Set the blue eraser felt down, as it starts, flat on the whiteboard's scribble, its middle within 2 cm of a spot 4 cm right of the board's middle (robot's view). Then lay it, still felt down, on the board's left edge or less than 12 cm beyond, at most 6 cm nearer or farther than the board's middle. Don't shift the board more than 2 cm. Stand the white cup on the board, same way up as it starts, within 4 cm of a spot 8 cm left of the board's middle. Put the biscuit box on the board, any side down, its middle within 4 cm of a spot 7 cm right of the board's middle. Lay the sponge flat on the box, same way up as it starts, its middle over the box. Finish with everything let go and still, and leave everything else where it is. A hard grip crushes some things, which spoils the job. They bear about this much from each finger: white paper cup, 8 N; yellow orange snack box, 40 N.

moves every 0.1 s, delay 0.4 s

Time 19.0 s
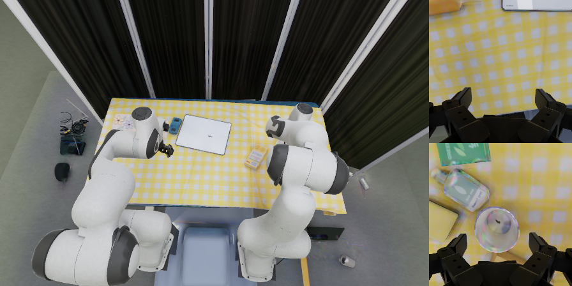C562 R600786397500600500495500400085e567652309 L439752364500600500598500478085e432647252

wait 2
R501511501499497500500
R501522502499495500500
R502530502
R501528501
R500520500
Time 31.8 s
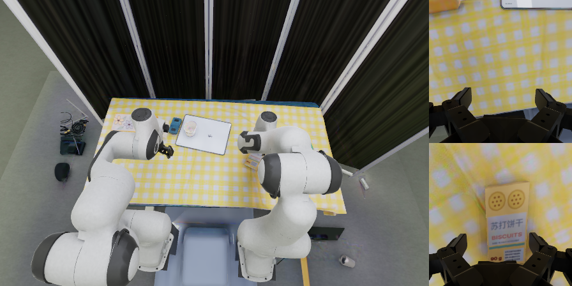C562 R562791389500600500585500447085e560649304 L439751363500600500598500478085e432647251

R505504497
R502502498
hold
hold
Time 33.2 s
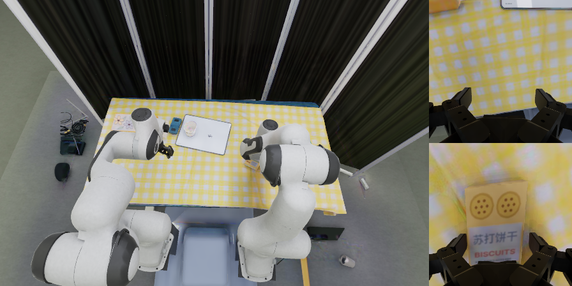C562 R566804387500600500587500450085e563654313 L439751363500600500598500478085e432647251

R501500500500500500460
R501502500500500500460
R501502500500500500460
R501494500500500500460
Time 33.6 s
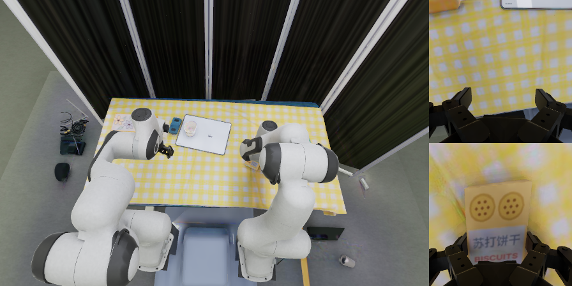C562 R566806387500600500587500451069e563655314 L439751363500600500598500478085e432647251

R501486500
R500474500
R499467499
R498480498
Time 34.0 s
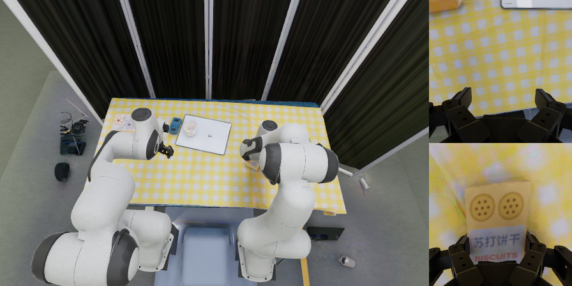C562 R566806387500600500587500451067e563655313 L439751363500600500598500478085e432647251

R500494498
R500503498
hold
R499498500
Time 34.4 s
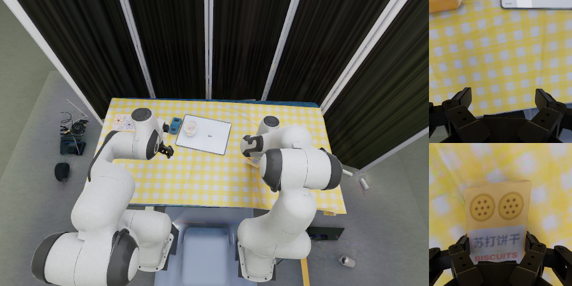C562 R566796388500600500587500451067e562651308 L439751363500600500598500478085e432647251

R499498500
hold
hold
R487499507
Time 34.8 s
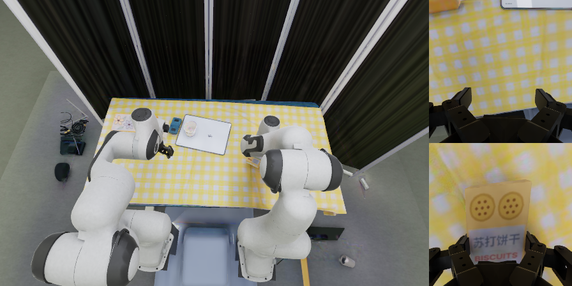C562 R566796387500600500587500451067e562651307 L439751363500600500598500478085e432647251

R474500515500498500490
R465501520
R469502519500498500490
R474502518500497500490
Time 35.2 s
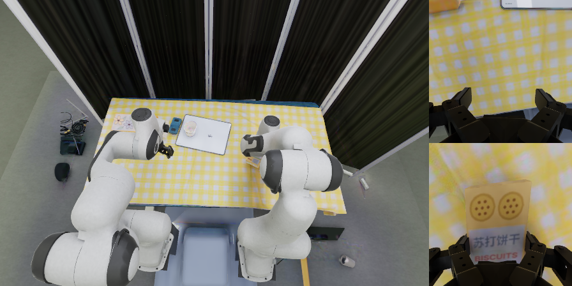C562 R565796387500600500587500451067e562651307 L439751363500600500598500478085e432647251

R472501519
R469502519499498499490
R470502519500497499490
R472501519
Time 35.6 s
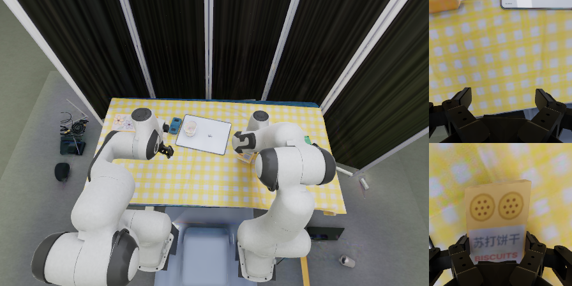C562 R553796394499600500589501454067e559653311 L439751363500600500598500478085e432647251

R472501519500498500490
R470501519499497499490
R470502519
R471502519500498499490
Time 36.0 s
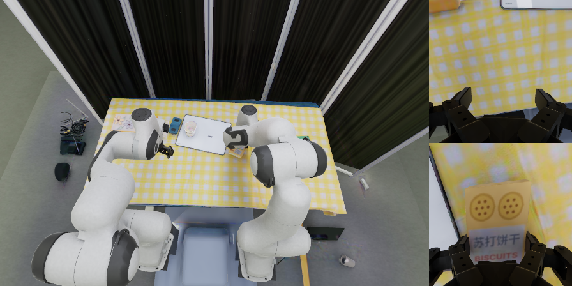C562 R540796402499600500591501458067e556656316 L439751363500600500598500478085e432647251

R471502519500497500490
R471502519
R470502520500498499490
R483502512
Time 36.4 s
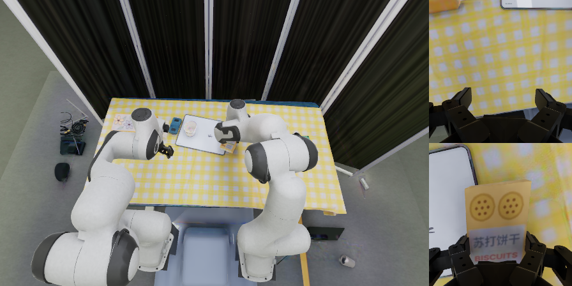C562 R527796410499600500592500461067e552660321 L439751363500600500598500478085e432647251

R486504510
R488506510500499499490
R481507513
R488505507
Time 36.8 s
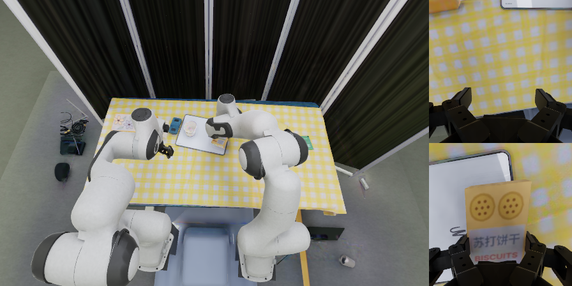C562 R515796417499600500594501465067e548665326 L439751363500600500598500478085e432647251

R496506505500499500490
R499509504
R495511505
R494510505501499499490
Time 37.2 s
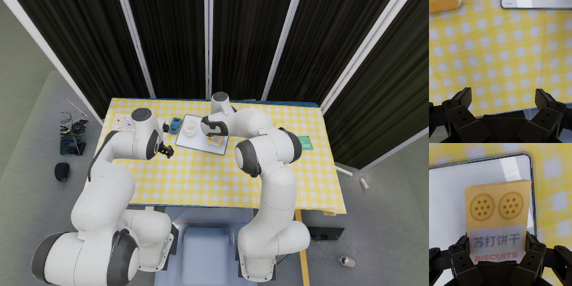C562 R509798420499600499594500466067e546669330 L439751363500600500598500478085e432647251

R496506504
R499507503
R500509502
R501510502
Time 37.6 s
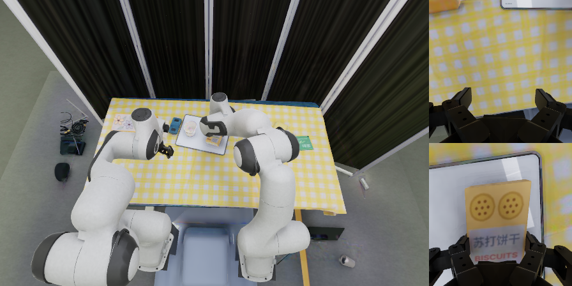C562 R507801422499600499594501467067e545671332 L439751363500600500598500478085e432647251

R500506502
R500503502500500500518
R500501502500500500518
R501502501500500499518
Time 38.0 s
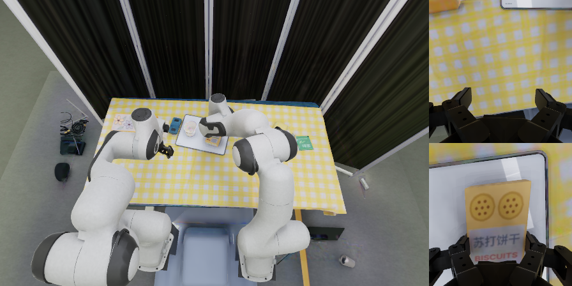C562 R507803422499600500595500467067e545673333 L439751363500600500598500478085e432647251

R500502501500500500512
R500502501
R500502501
hold
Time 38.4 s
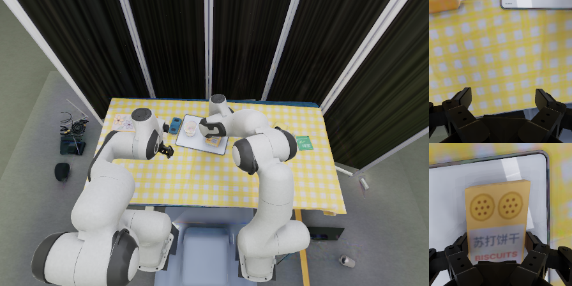C562 R507804422499600500595501468077e545674333 L439751363500600500598500478085e432647251

hold
hold
R500491500
R500481500
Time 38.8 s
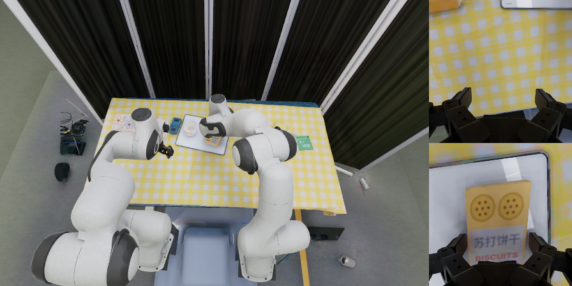C562 R507804423499600500595501467084e545673333 L439751363500600500598500478085e432647251

R509473500
R516473499499502500500
R528485501
R532494502500502500500
R534499502500502500500
R533499503500502500500
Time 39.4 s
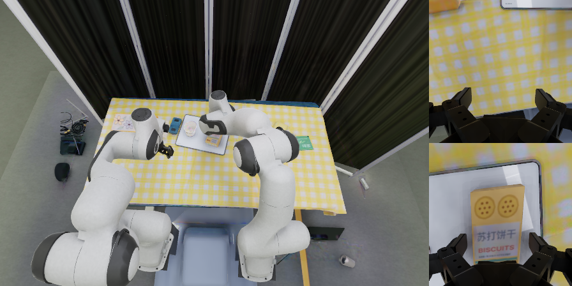C562 R509797423500600500594500467084e546670331 L439751363500600500598500478085e432647251

R532498503500502501500
R533499503500502501500
R533500502500503501500
R532499502
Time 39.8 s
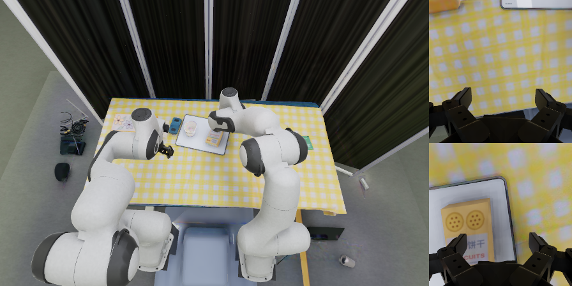C562 R523794425501600500593500464084e551668329 L439751363500600500598500478085e432647251

R532499503500502500500
R533499503500502500500
R533499503499502500500
R532499504499502501500
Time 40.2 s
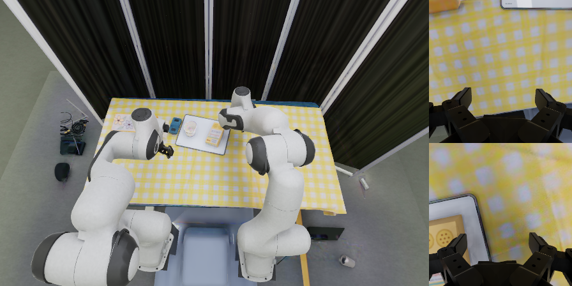C562 R537794426500600500592500460084e556667329 L439751363500600500598500478085e432647251

R532499505500502501500
R532500505500502501500
R532501504500503500500
R532500505
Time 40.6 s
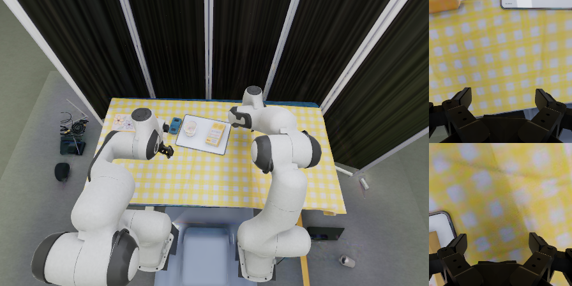C562 R551794428501600500590499457084e560667329 L439751363500600500598500478085e432647251

R533500504500502501500
R533500504500502501500
R533500504499502501500
R531500505499502500500
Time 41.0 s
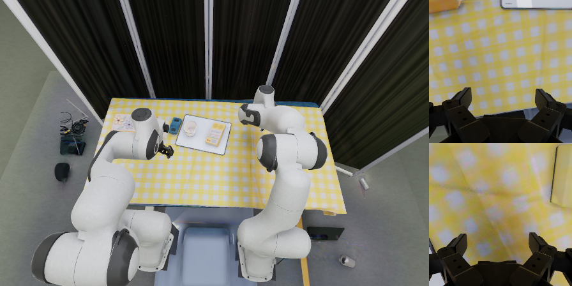C562 R566794429501600500589500454084e565668329 L439751363500600500598500478085e432647251

R531500506500502501500
R533500505500503501500
R519500502
R515500503
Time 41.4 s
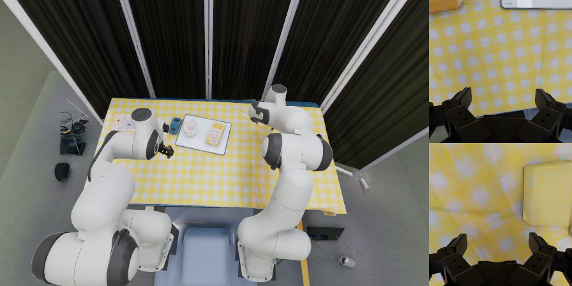C562 R580794431500600500587500451084e570669330 L439751363500600500598500478085e432647251

R513500503500501500500
R521500503
R514500501
R507500501
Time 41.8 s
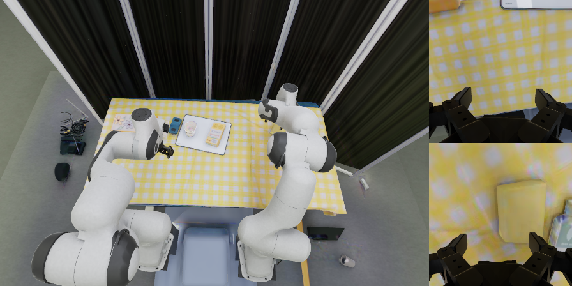C562 R592794432500600500586500448084e574672331 L439751363500600500598500478085e432647251

R505500502
R510500502500501501500
R510500501
R506500501
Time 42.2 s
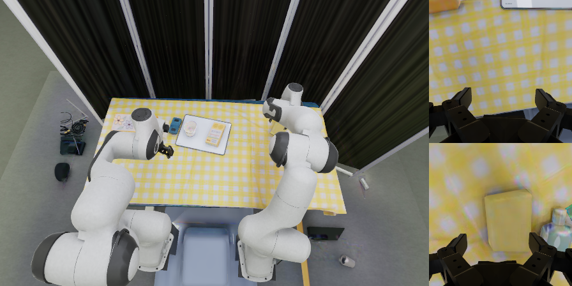C562 R598794433500600500585500448084e576673331 L439751363500600500598500478085e432647251

R505499501
R506500501500501500500
R507500500
R503500500
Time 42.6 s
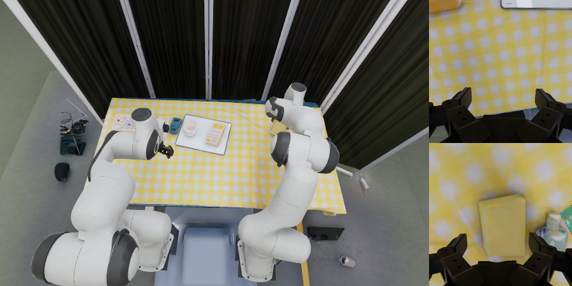C562 R602794434500600500585500447084e577674332 L439751363500600500598500478085e432647251

hold
hold
hold
R501511504499498501500
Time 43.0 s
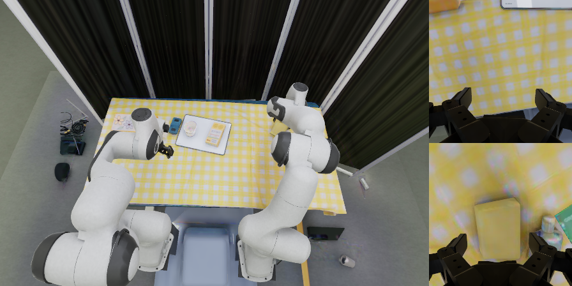C562 R604794434500600500584500446084e578675332 L439751363500600500598500478085e432647251

R504522508499496501500
R504528507
R502525503
R499513500
R499509501
R501505501501500499460
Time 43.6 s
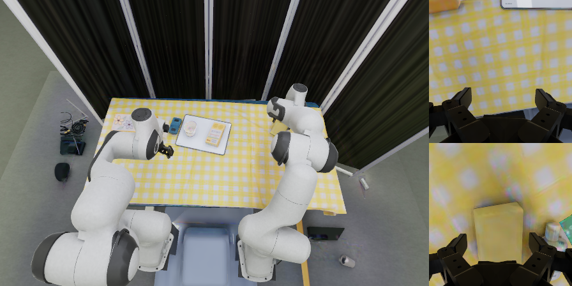C562 R605800435499600499586500449084e579679335 L439751363500600500598500478085e432647251

R501503501501500499460
R501501500500500499460
R500500499500500500460
R500500499500500500460
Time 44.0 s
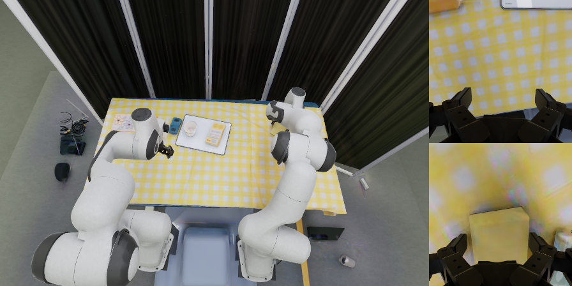C562 R605806436499600499586501449083e580683337 L439751363500600500598500478085e432647251

R501500499500500500460
R501492499500500500460
R500484499500500500460
R499474499
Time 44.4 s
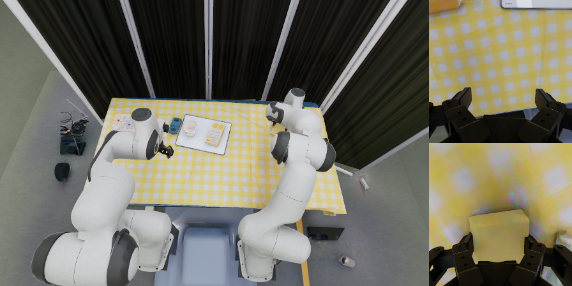C562 R605806436499600500586500449060e580683337 L439751363500600500598500478085e432647251

R499470499
R500483499
R500496498
R499504499
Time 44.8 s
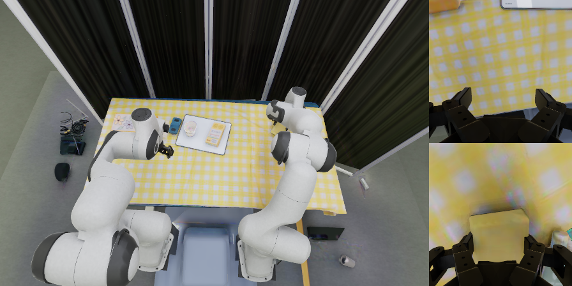C562 R606802436500600500586500449060e580681336 L439751363500600500598500478085e432647251

R499502501
R499499501
hold
R491490499500499500490
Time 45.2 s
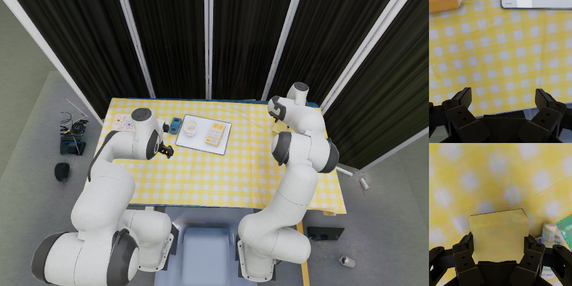C562 R606796435500600500586500449060e579678334 L439751363500600500598500478085e432647251

R482481498
R471482496500498500490
R467491494499498500490
R467502494500498500490
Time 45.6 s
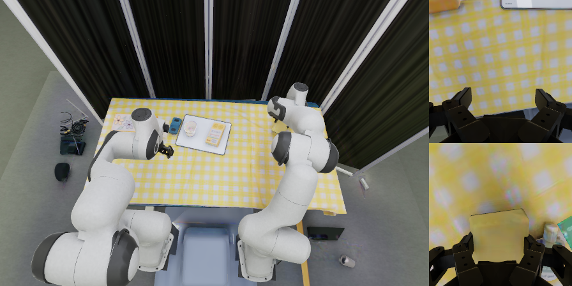C562 R605796436500600500586500450060e579677334 L439751363500600500598500478085e432647251

R469502496500498499490
R469499495500498499490
R468499495
R469500496501498500490
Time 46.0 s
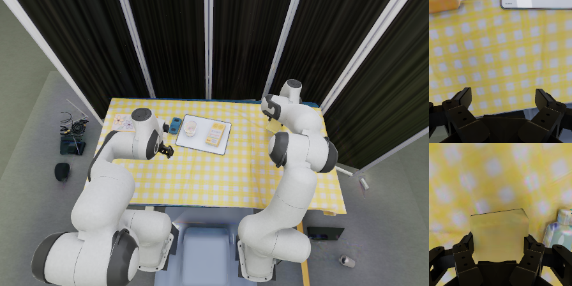C562 R593791435499600499588501452060e575672331 L439751363500600500598500478085e432647251

R469500495
R469500495500498499490
R468499495
R468500496500498499490
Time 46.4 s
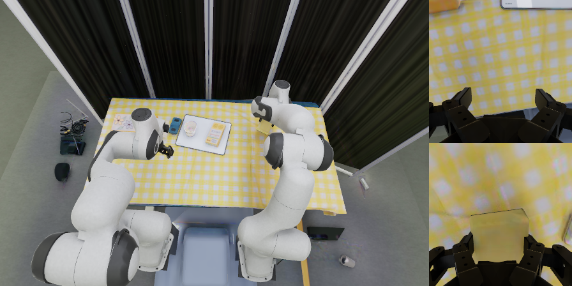C562 R579791433499600499589501455060e570670330 L439751363500600500598500478085e432647251

R469500495
R470500496501498500490
R468500496
R468500496500498499490
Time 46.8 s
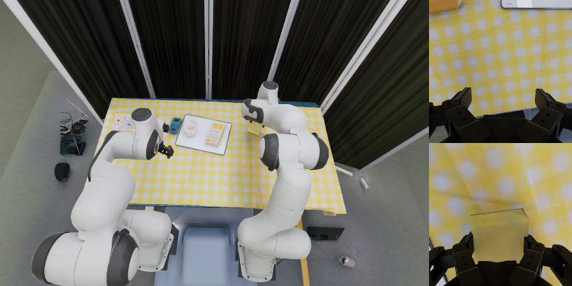C562 R565791432499600499591500457060e565668330 L439751363500600500598500478085e432647251

R468500495
R469499496500498499490
R470499496
R470500495500498500490
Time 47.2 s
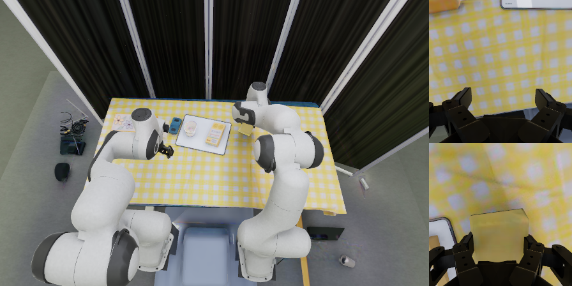C562 R552791431499600500592501460060e561667329 L439751363500600500598500478085e432647251

R468500495
R468500496500498500490
R468500497
R469501497500498499490
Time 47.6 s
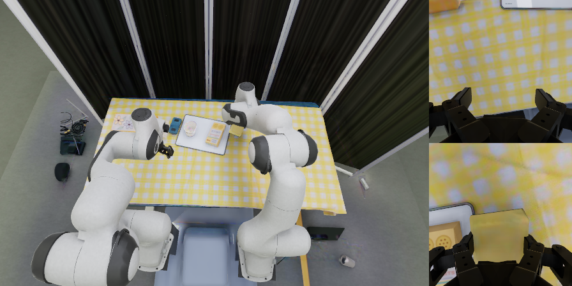C562 R538790429499600499593500463059e557667329 L439751363500600500598500478085e432647251

R469502497
R482501499
R485502500500499500490
R486502500
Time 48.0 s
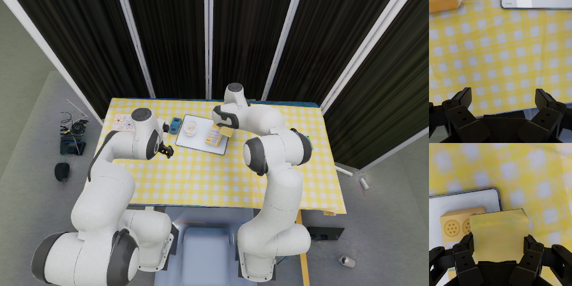C562 R524790427499600499594501466059e552667329 L439751363500600500598500478085e432647251

R480504498500498500490
R487502499
R494504500
R496507501
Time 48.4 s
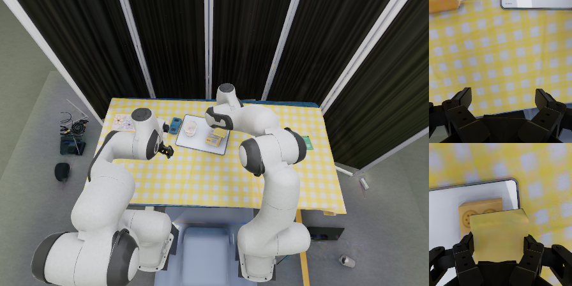C562 R515790427499600499594501467059e549668330 L439751363500600500598500478085e432647251

R493509500
R492507501501499499490
R496504501
R499505501
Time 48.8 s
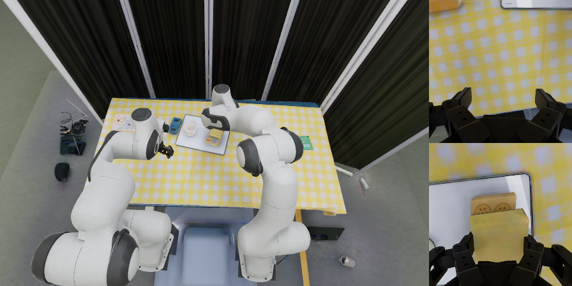C562 R510792426499600499595501469059e547669330 L439751363500600500598500478085e432647251

R500508502
R501508502
R500505502500500500526
R500502501500500500526
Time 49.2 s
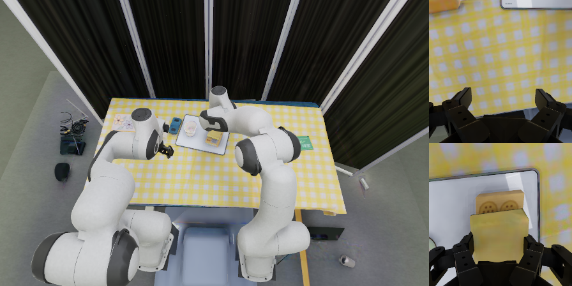C562 R508794426500600499595500470059e546671331 L439751363500600500598500478085e432647251

R500501501500500500526
R500501500500500500519
R500501501500500500510
hold
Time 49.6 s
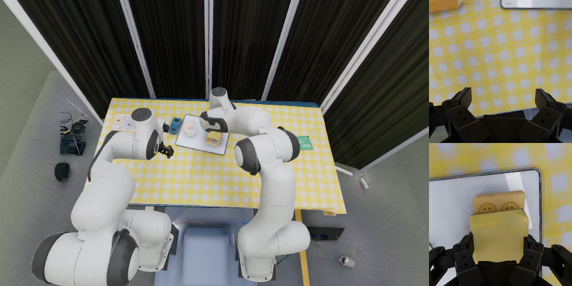C562 R508796426499600499595500469063e546672332 L439751363500600500598500478085e432647251

hold
hold
hold
hold
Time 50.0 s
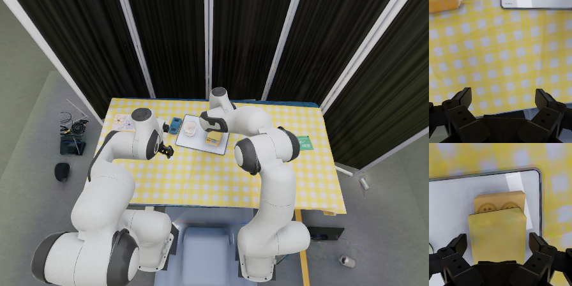C562 R508796426499600499595500469085e546672332 L439751363500600500598500478085e432647251

R500490500
R500481500
R502469496
R505466491
R509468487
R511470485
R511471484
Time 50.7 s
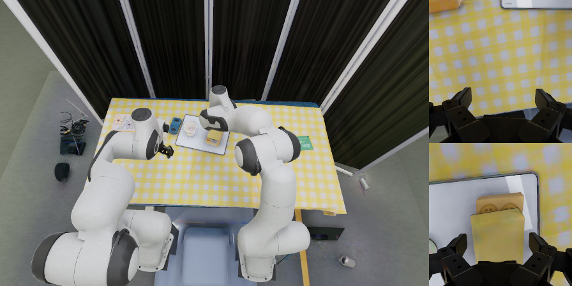C562 R508791427500600500595500469085e547670330 L439751363500600500598500478085e432647251

R511470483
R512471483
R512471483
R513472483
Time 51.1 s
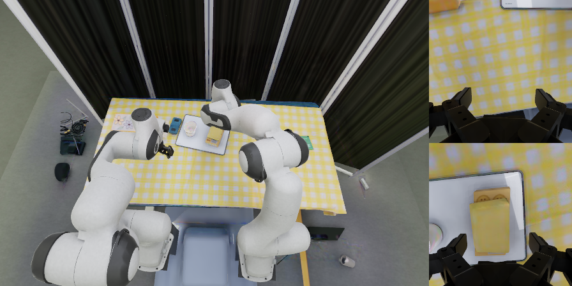C562 R511778422500600499595500469085e549662323 L439751363500600500598500478085e432647251

R512472482
R507484488
R502496495
R499504500
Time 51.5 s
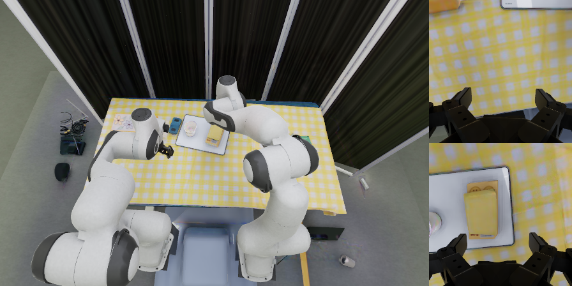C562 R516766416500600499595500469085e551654313 L439751363500600500598500478085e432647251

R500503501
hold
R500498499
hold
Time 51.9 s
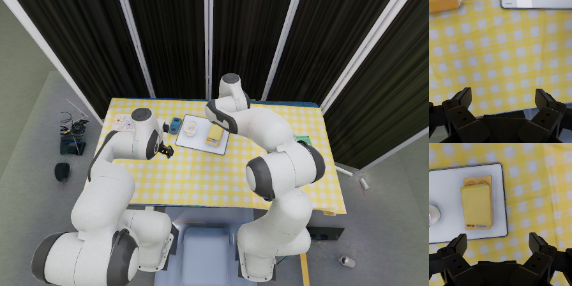C562 R519760412499600499595500470085e551651307 L439751363500600500598500478085e432647251

hold
hold
hold
hold
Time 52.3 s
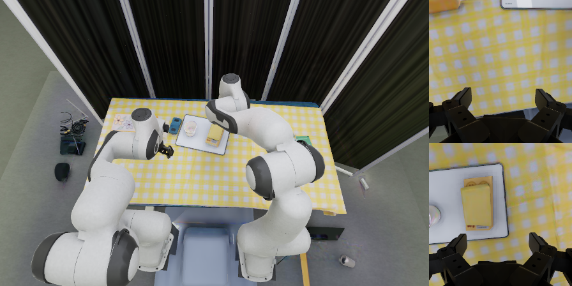C562 R518760413499600499595500470085e551651307 L439751363500600500598500478085e432647251

hold
hold
hold
hold
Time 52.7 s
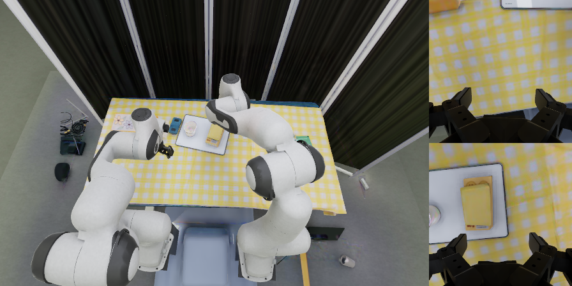C562 R519760412499600499595500470085e551651307 L439751363500600500598500478085e432647251

hold
hold
hold
hold
